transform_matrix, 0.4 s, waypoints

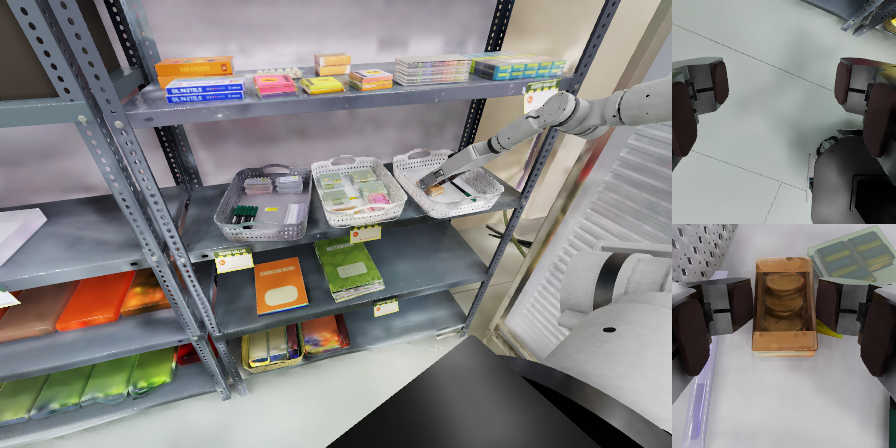R 624 -792 24, 66 -5 -75, -12 -99 -3, 56. L 451 435 -68, 28 -2 -96, 1 -100 3, 102. Base. Head -33 38. Camera 46 -33 545, 67 -42 -61, -54 -84 -1
right matrix: 0.738 -0.117 0.665 0.624 -0.110 -0.993 -0.052 -0.792 0.666 -0.035 -0.745 0.024; gripper: 0.056
left matrix: 0.959 0.012 0.284 0.451 0.019 -1.000 -0.022 0.435 0.284 0.026 -0.959 -0.068; gripper: 0.102
base: 0.000 0.000 0.000
head: -0.575 0.664

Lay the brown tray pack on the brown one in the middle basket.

right matrix: 0.737 -0.115 0.666 0.615 -0.107 -0.993 -0.054 -0.790 0.667 -0.031 -0.744 0.068
left matrix: 0.958 0.013 0.285 0.451 0.020 -1.000 -0.021 0.435 0.285 0.026 -0.958 -0.068
head: -0.572 0.665
